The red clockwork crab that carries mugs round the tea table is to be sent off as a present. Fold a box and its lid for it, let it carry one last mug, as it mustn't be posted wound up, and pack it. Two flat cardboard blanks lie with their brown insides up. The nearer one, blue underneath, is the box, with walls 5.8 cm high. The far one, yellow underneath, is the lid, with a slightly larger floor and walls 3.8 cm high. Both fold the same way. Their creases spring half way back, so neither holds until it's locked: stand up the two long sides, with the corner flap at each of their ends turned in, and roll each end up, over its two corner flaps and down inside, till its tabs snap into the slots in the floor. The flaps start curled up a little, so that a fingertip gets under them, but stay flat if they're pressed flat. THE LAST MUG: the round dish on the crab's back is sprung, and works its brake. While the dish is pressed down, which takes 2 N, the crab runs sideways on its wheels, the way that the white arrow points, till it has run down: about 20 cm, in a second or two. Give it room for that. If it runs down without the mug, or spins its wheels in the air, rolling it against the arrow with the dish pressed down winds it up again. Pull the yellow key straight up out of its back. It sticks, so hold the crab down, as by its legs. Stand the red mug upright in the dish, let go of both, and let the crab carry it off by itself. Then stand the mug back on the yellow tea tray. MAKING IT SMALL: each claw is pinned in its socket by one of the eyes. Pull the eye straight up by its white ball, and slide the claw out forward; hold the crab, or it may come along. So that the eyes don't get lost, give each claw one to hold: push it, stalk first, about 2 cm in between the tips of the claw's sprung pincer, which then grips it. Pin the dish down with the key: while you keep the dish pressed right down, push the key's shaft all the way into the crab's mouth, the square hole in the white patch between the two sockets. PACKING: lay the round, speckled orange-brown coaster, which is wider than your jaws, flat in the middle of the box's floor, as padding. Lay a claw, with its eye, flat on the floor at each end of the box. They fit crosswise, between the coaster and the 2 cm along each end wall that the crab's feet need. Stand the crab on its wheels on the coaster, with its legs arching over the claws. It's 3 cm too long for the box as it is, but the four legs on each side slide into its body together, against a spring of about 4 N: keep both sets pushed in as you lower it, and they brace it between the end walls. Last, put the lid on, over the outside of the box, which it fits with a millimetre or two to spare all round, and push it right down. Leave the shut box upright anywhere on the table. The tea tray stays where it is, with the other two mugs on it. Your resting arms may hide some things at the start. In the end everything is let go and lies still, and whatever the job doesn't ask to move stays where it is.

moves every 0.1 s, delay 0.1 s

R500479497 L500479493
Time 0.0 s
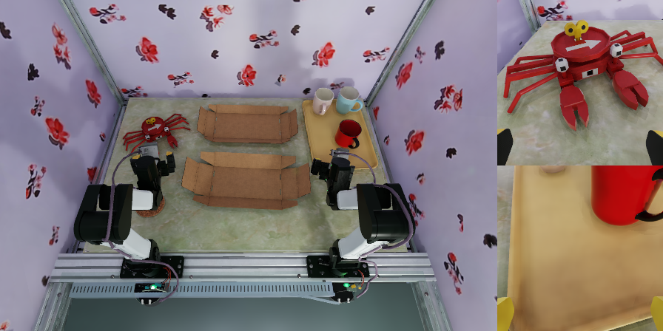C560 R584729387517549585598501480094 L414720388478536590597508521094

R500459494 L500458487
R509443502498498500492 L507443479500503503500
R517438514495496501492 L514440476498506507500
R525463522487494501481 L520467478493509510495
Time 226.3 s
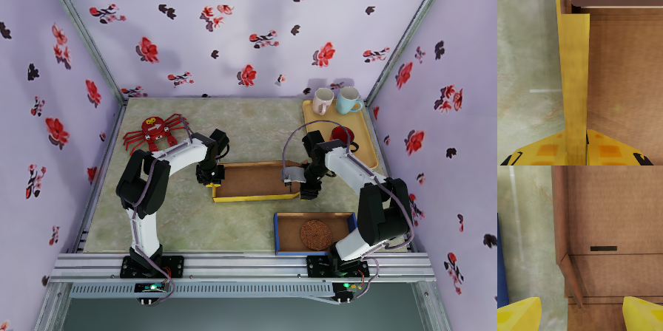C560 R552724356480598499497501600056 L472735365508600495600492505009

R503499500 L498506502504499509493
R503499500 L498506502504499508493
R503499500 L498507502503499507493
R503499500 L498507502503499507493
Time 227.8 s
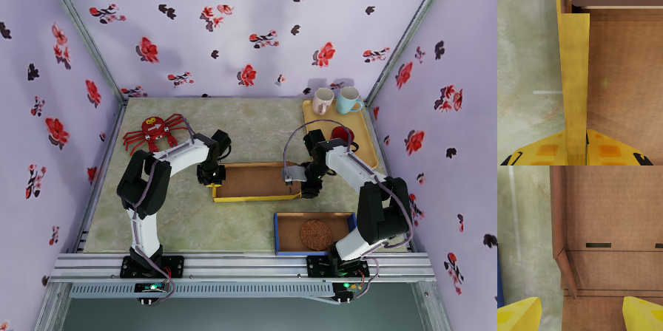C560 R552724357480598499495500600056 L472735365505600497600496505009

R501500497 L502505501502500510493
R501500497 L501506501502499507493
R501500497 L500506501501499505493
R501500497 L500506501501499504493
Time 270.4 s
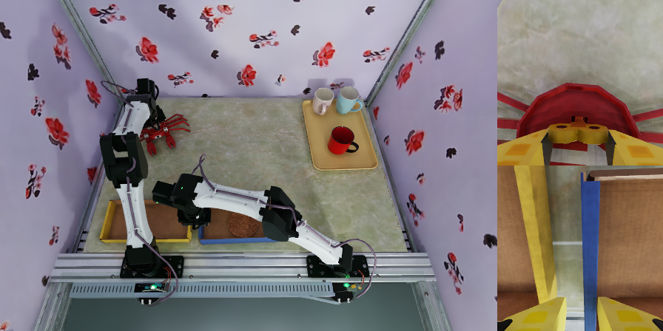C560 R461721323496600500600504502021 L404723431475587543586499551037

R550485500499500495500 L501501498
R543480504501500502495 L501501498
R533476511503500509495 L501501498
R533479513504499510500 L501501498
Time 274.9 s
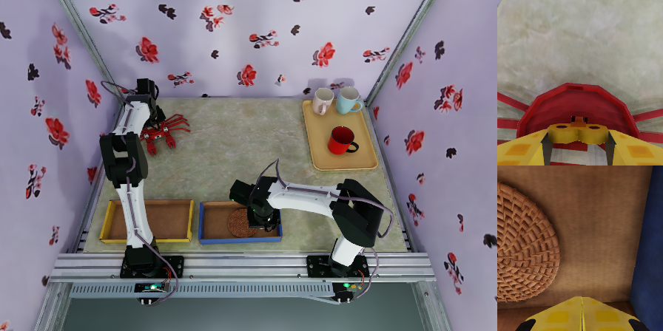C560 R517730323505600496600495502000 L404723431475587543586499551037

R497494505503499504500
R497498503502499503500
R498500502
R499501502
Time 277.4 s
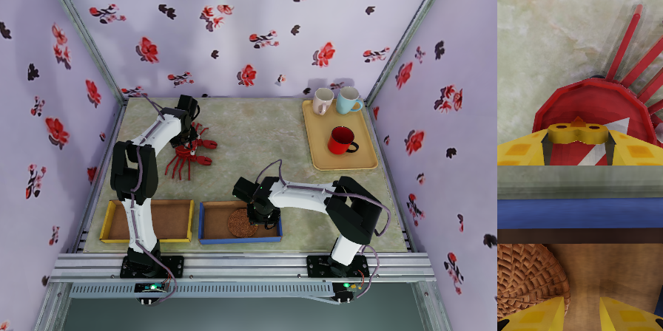C560 R515737328498600500600502504024 L440722405477591535587503550037

R504511499499500497500 L542475491510501501490
R503510499499500497500 L536476491509500501490
R503510500499500497493 L539476489509501500490
R503510499499500497493 L541477488508500500490
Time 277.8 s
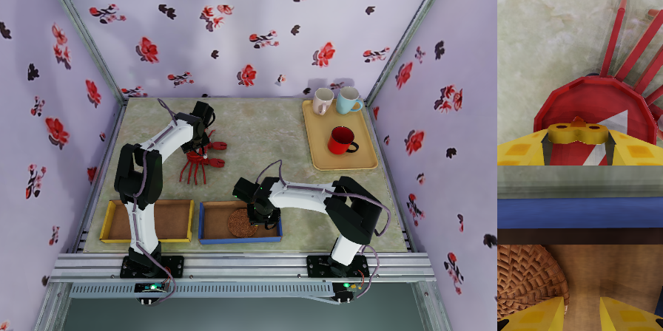C560 R515737328498600500600502504023 L450722400476590537587503549037

R503510499499500497490 L536476489508500500490
R503495499499500497494 L539477487508500500490
R503480499499500497500 L539478486508500499490
R503472499499500497500 L536478488508500499490
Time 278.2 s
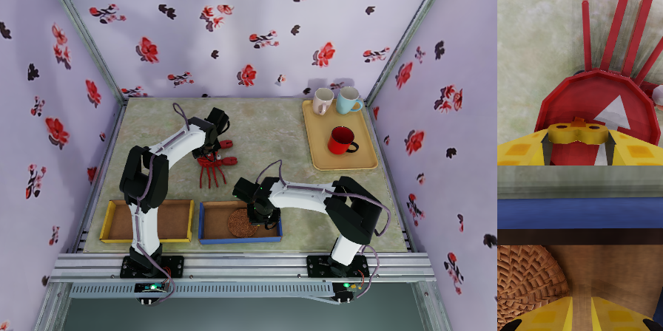C560 R515737328498600500600502504013 L460722394475590537588505548037

R503460500 L540478489509499498490
R505454498 L542478489509499497490
R508458497499500496500 L541479492509499497490
R514460502501498496507 L535485497509499496490
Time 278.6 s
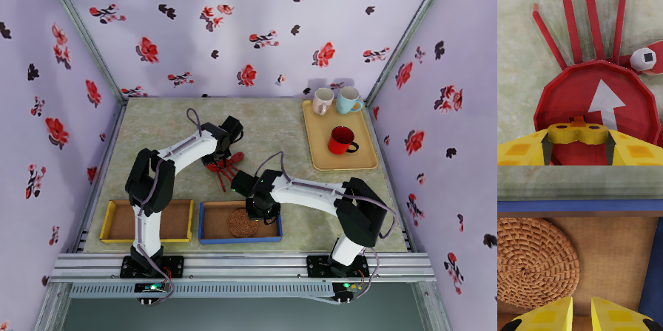C560 R513726329496600501600504504013 L469722387474589536588507547037

R520461507504495496507 L530490503510499496490
R520469508505495496500 L524492509510498496490
R523474516509492498511 L520498511510499496490
R525481523512489498511 L519505512509500497490
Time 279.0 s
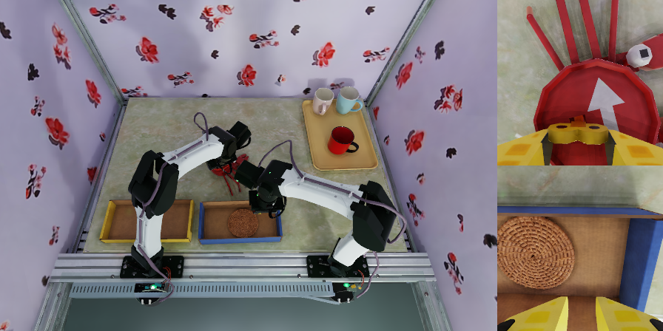C560 R516715332495600505600505507021 L473722383474589537587506548037

R529484529515487499517 L518504512508501497490
R530487531517486499511 L519503512508501497490
R525490531517485500517 L519503510507502496490
R517491530516486501511 L520503510506502496490
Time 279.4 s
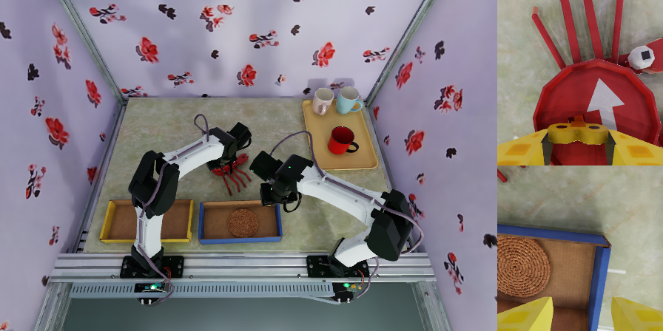C560 R526710339494598517599504517043 L473722384472588538587506550037

R511492528515487501506 L520503509506502496490
R504495520511490501500 L521502508505502495490
R502495518510491501511 L521502508505502495490
R501496517509493501511 L521502508505502495490
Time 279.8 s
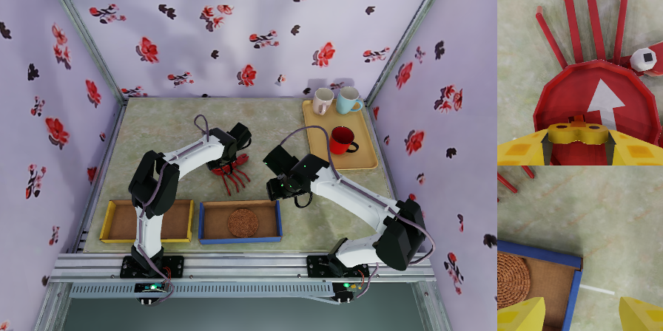C560 R531708345490596527596502527053 L472722384472588539586506550037

R503495517509494502506 L521502508505502495490
R502495516509495502500 L521502508505502495490
R501495515508495502500 L520502509505502496490
R500495514508495502500 L518502509505502496490
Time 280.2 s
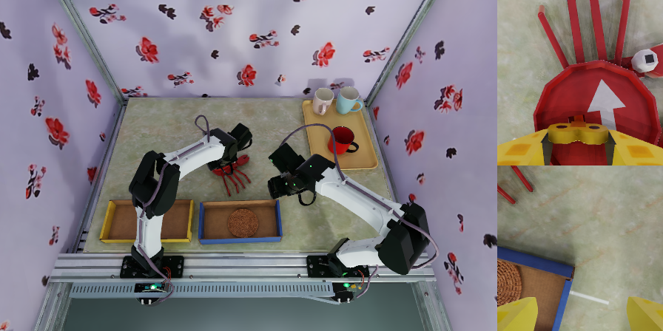C560 R533707348488594531595501532061 L473722384472587540587506549037

R500495514508496502500 L513501509504501496490
R500495513507496502500 L512501508503501496490
R498496511506497502500 L511501507502501496490
R496497509505498502500 L511501506502501496490
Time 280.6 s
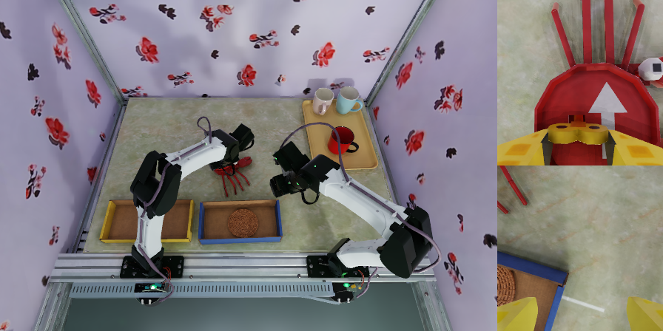C560 R535706351487593535593500536061 L475722385472586542587504549037

R495498507504499502500 L511501506502501496490
R495498506503500502500 L511501506502501496490
R496498506503500502500 L511501506502501496490
R496498506503500502500 L511501506502501496490
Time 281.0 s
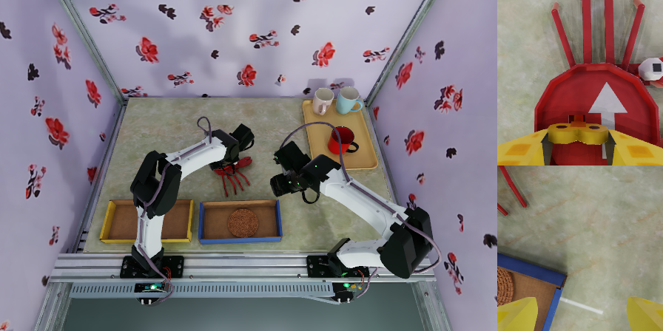C560 R535706351487593535593500537061 L475722385472586542587504549037

R496498506503500502500 L510501505502501496490
R496498506503500502500 L510501505501501496490
R496498506503500502500 L508501504501501497490
R496498505503500502500 L508501503500501497490
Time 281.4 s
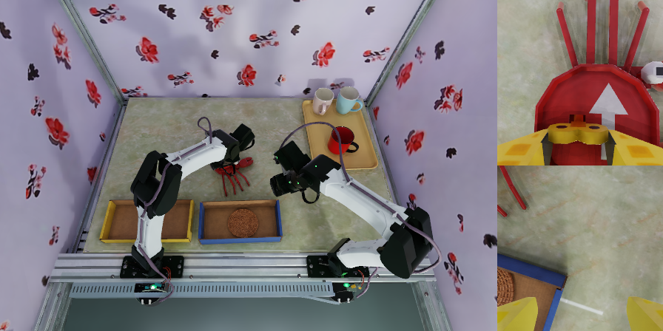C560 R534706351486592536593500537061 L475722386473586543587503549037

R497499504 L508500503500501497490
R499499502 L508501503500501497490
R499499502 L508501503500501497490
L508501503500501497490
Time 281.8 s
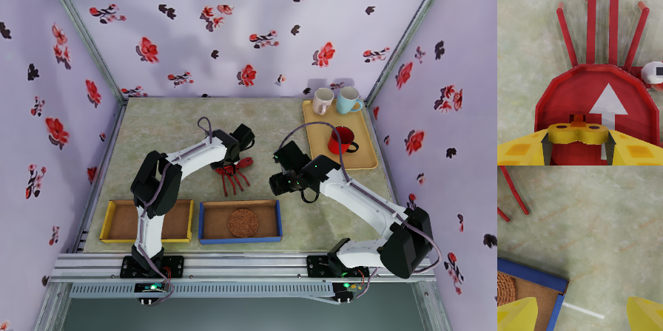C560 R534706352485592537593500537061 L475722386473586543587503549037

L508501503500501497490
L508501503500501497490
L508501503500501497490
L508501503500501497490
L508500503500501497490
R504499510501493501500 L505500502500500498490
R508498519503486503500 L501500501500500499490
R509498526503479504500 L501500501500500499524
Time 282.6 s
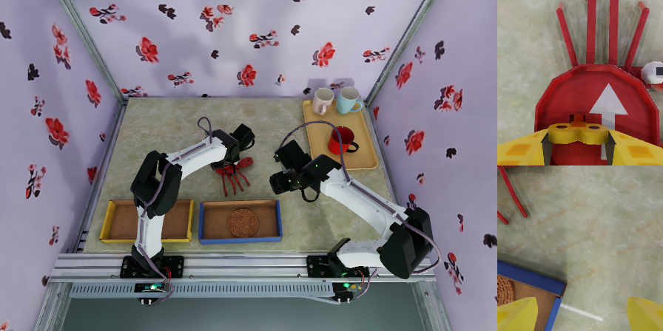C560 R535706355485591539593499538061 L475722386473586543587503549037

R503497526503473506500 L502501501500500499524
R497497523503471507500 L503486495500500500517
R493498523503470507500 L498466490
R489498518502474507500 L497459488500499503500
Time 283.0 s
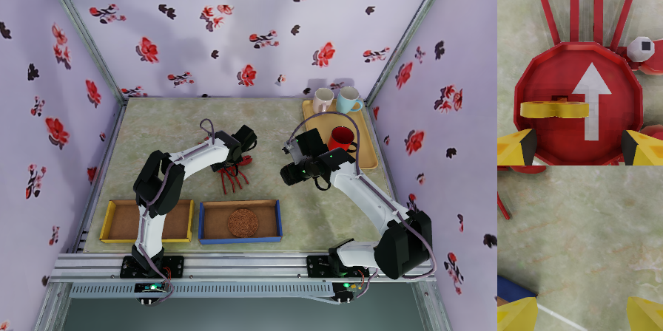C560 R543705363477589539585499552061 L479724386477587543588500548059

R488495521502474508500 L502458478500499503500
R489491524504474509500 L502460469500498504500
R490491522503477508500 L497464470500497504500
R490493519503478508500 L499468469502497503493
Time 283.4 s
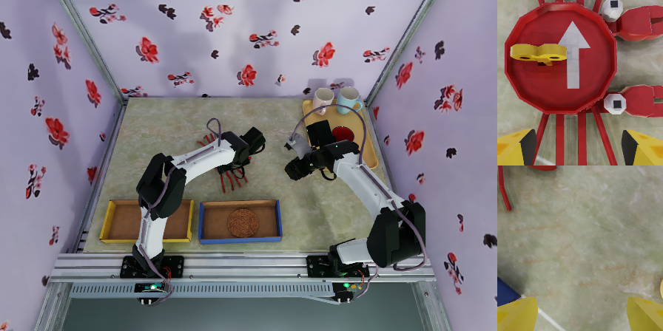C560 R545706370468588535574500567061 L486721380479588542589500545060

R489493517502478508500 L499472469503496502493
R491493519502478509500 L502475465504497502495
R491495513501482508500 L495475473504497502500
R492496511499482508500 L490483476504496503495
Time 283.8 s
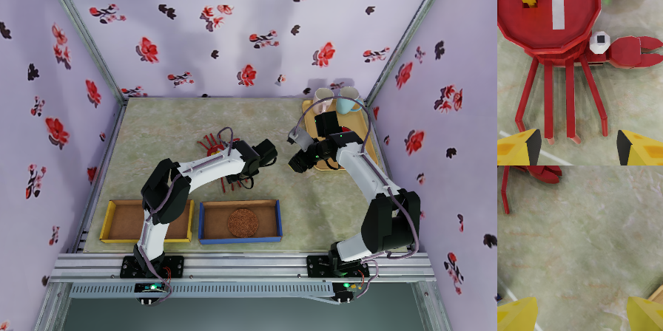C560 R546705378459585533561498579061 L496721368481589542590498543053

R492497509499481508500 L486488481503495504500
R493496511498481508500 L486492483504495504500
R493499505497484507500 L488489487504497503500
R491500502496485507500 L485491495505497503500
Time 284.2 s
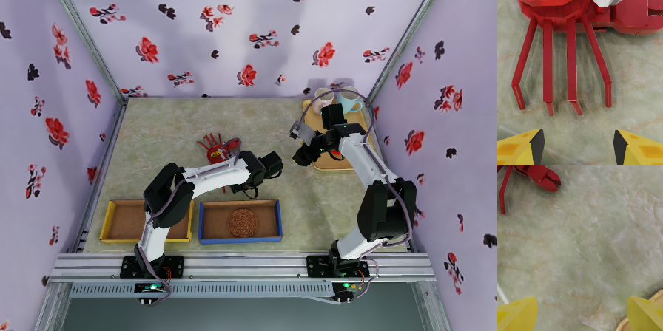C560 R548704383454583531551496586061 L497724362480589541590499544049

R491500500495486507500 L483491504505497503500
R492500501495488507500 L481491507505497503500
R493500499494489507500 L482491508505497503500
R492500497494490507500 L481491508505497504500
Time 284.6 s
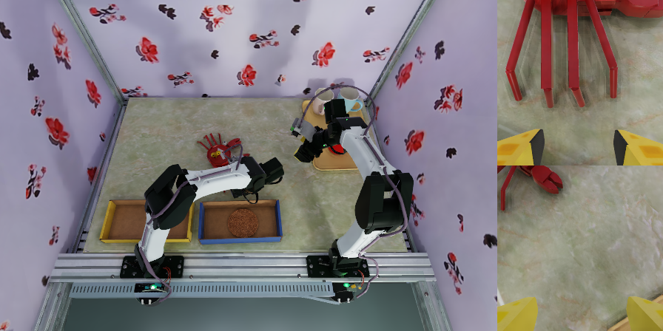C560 R548703386450582528542494590061 L497727361481589541589499545049

R492500497494491507500 L481491509504497504500
R492501498494491507500 L480492509504497504500
R492501498493492507500 L480494509504497505500
R491501497493493507500 L479493508503498505500
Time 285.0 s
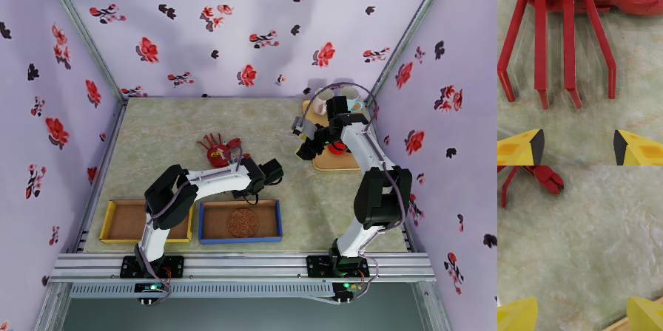C560 R549703388448581526537493593061 L498729361482589542589497545049

R491502494493495507500 L480491508503498506500
R490502492493496507500 L479489508503498506500
R490502492492497507500 L479489507503497506500
R491502492492497507500 L478489507503497506500
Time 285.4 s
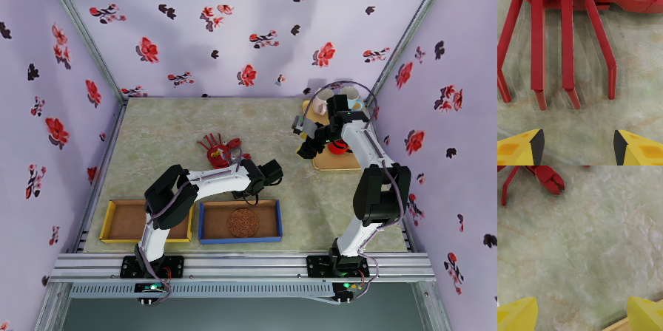C560 R549703389447581525534493594061 L498730361483589542589496545049

R491502492492497507500 L478489507503497507500
R491502493492497507500 L478489507503498507500
R490502493492497507500 L478488507503498507500
R490502493492498507500 L478488507503498507500
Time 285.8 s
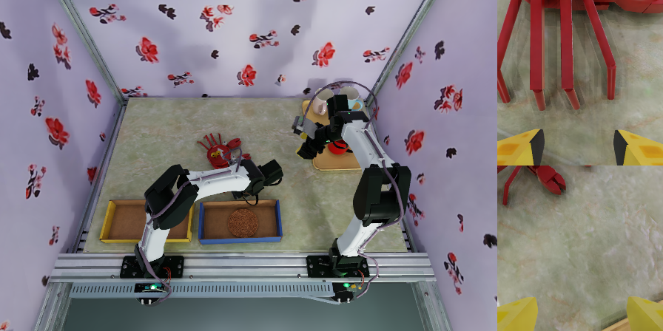C560 R549703389447581525533493594061 L498730361483589543589496545049

R491501494492498507500 L478488507503497507500
R491501494493498507500 L478488507503497507500
R491501494493498507500 L478488507503497507500
R491502494493498506500 L478488507502498507500
R490501494493498506500 L478488507503498507500
R490502494493498506500 L478489506502498507500
R491502494492498506500 L479489505502498507500
R490502494493498506500 L479489505502498507500
R490501494493498506500 L479489505503498507500
R491502494493498506500 L479489505503498507500
R491502494493498506500 L479489505502498507500
R491502494493498506500 L479488506503498507500
R490502494493498506500 L480488506503498506500
R490502494493498506500 L480488506503498506500
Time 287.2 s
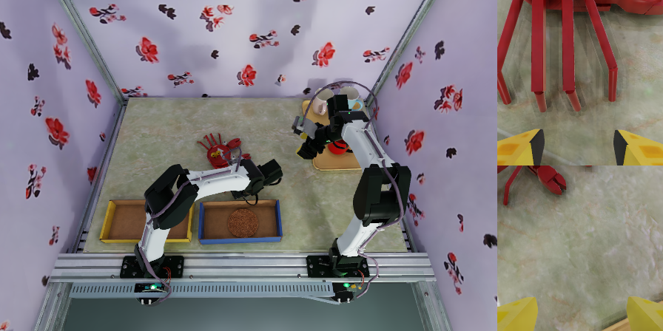C560 R549703388446581524533494594061 L498730361483589542589496545049

R491501494493498506500 L480488506503498506500
R492500494494498506500 L480488506503498506500
R492500495494498506500 L480488506503498506500
R492500495494498505500 L482488505502498506500
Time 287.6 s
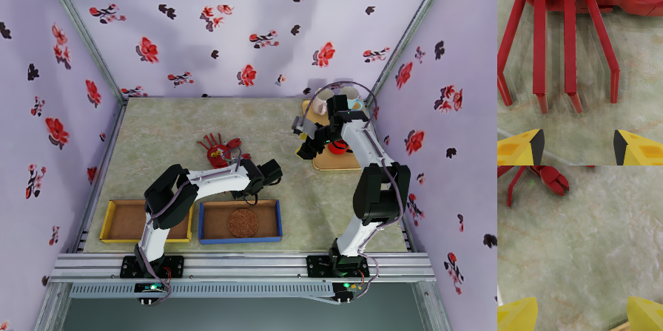C560 R549703388446581523533495594061 L497730362482589543589496546049

R493501496495499505500 L486488503502499505500
R493500496495499505500 L492488501502500503500
R493501495495499505500 L496489500
R493501495495499505500 L498489500
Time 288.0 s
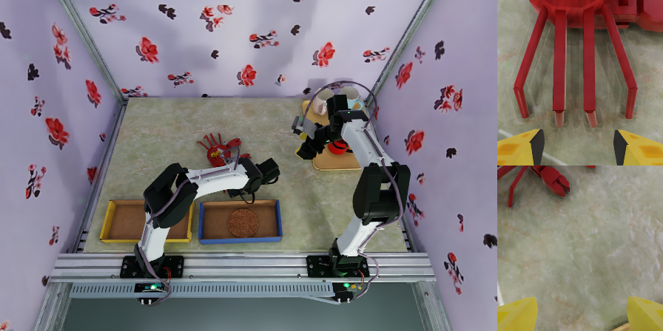C560 R548703388445581523533496594061 L493730363477587543588500547049

R493501495495499505500 L498490500
R493501495495499505500 L499490500
R493501495495499505500 L499490500
R494501496495499504500 L499490500
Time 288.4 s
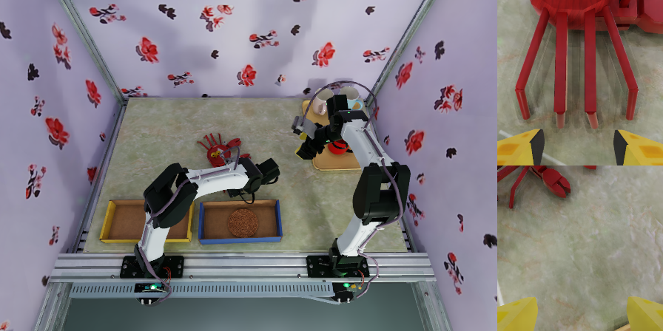C560 R548703388444580522532497595061 L493730363476587543588500547049

R496501497496499503500 L499490500
R498500498 L499490500
R498498499 L500490500
R499498500 L500492500
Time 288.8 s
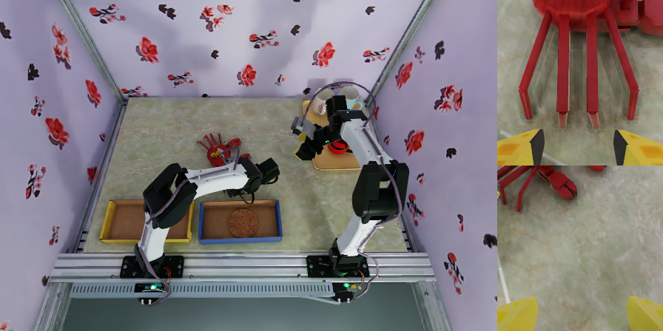C560 R547704387442579519532500595061 L493729363476587544588501547049

L501495500
L502498500
L502499500
L502499500
L502498500
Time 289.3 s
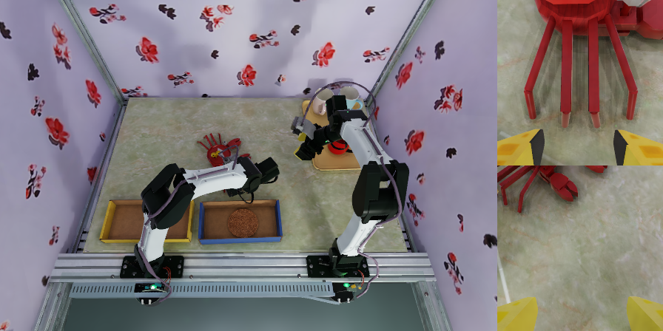C560 R547703387442579519532501595061 L492727363476587544588500547049

L502499500
L502498500
L502498500
L502499500
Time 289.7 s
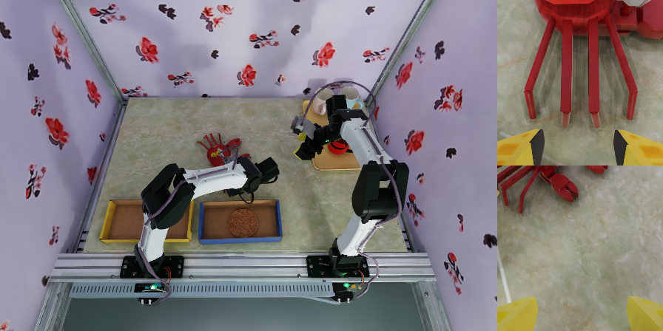C560 R547703387442579518532501595061 L492727363476587544588500547049

L502498500
L500501505
L497504509
L495507513
L494509516
L498509512
L501509511
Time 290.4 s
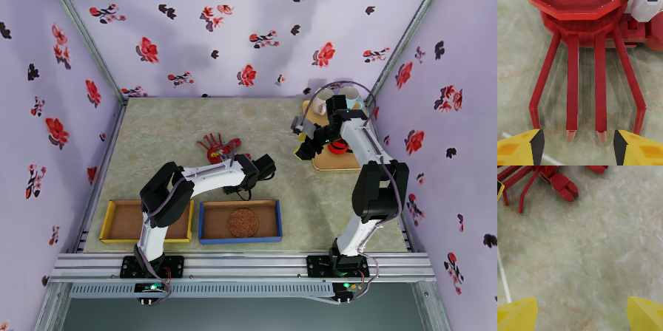C560 R547703387442579518532501595061 L489728365475587543588502548049

L502510511
L501511512
L501511510
L501511509
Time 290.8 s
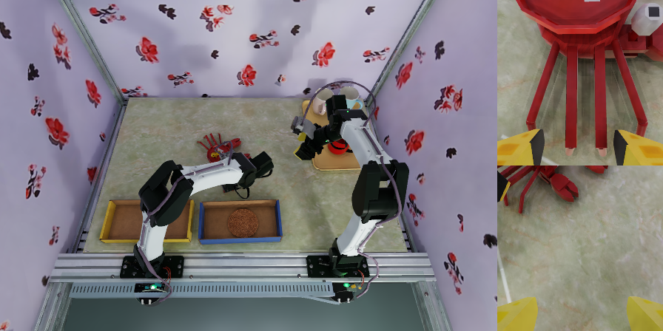C560 R547703387442579518532501595061 L488729368475586544588501547049

L502512509
L501513510
L501514510
L502514508499500498492
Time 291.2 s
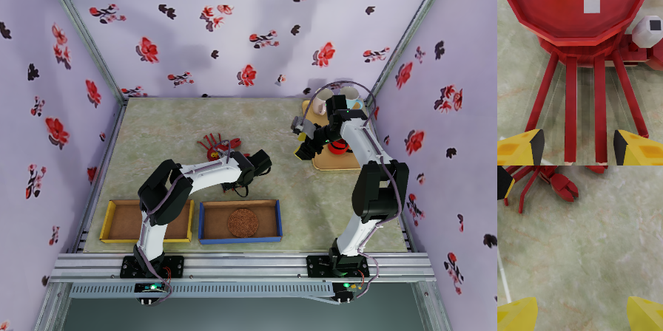C560 R547703387442579518532501595061 L487729370476586544588501547049

L503513505499500499492
L504513503499501499484
L505513503499501499484
L505513502499501499484
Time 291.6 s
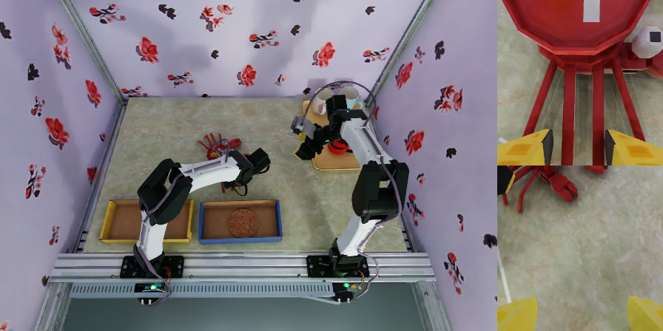C560 R547703387442579518532501595061 L487729371476586545588500547029

L504513502499500499484
L504513502499500499484
L504513502499500499492
L504513502499500499492
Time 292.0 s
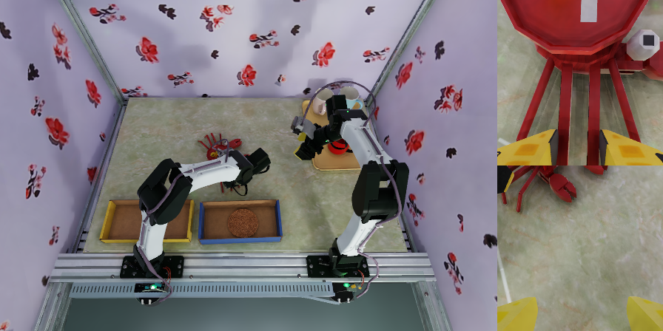C560 R547703387442579518532501595061 L487729371476586545588500547029

L504513502499500499492
L504513502
L503513501
L503513501
L503513501
L503513501
L503513501
L503512500
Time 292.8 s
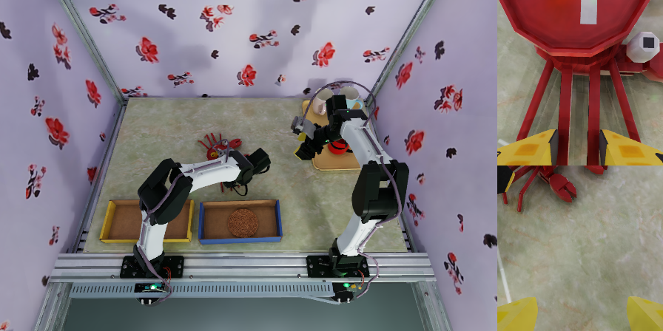C560 R547703387442579518532501595061 L487730372475585546588500547029

L504511498497501498490
L504510497496501498490
L504510497496501498490
L504510497496501498490
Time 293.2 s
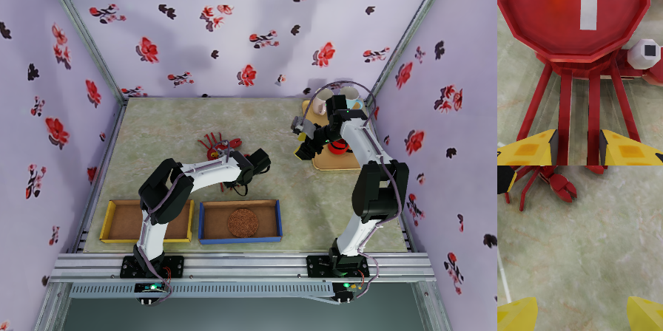C560 R547703387442579518532501595061 L487730372475585547588500547029

L504510497496501498490
L504510497496501498490
L504510497496501498490
L504510497496501498490
L504510496496501498490
L504510496496501498490
L503510496496501498490
L503510496496501498490
L503510496496501498490
L503510496496500498490
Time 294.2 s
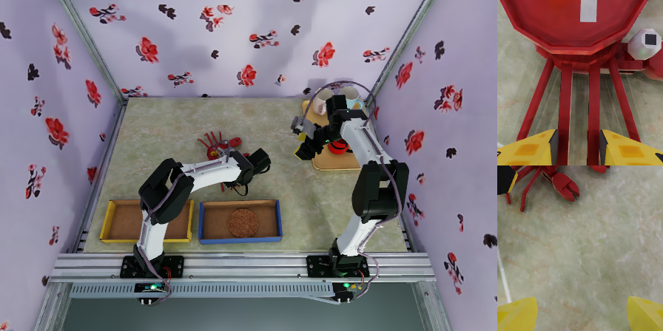C560 R547703387442579518532501595061 L487730372475585547588500547029

L503510496496500498490
L503510496496500498490
L503510496496500498490
L498510492496508499490
L493509488497515499490
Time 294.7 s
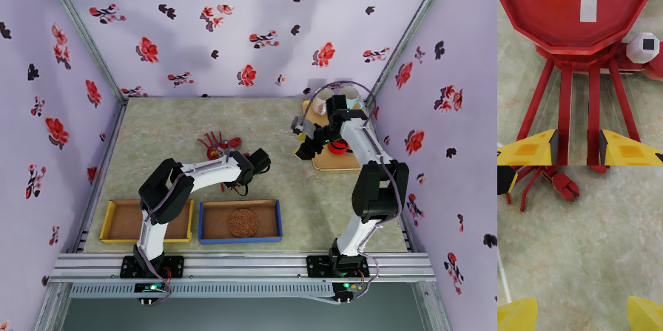C560 R547703387442579518532501595061 L487730372476585547588499547028

L489509484497522500490
L488508482496525500490
L486507482495526501490
L484507482495526501490
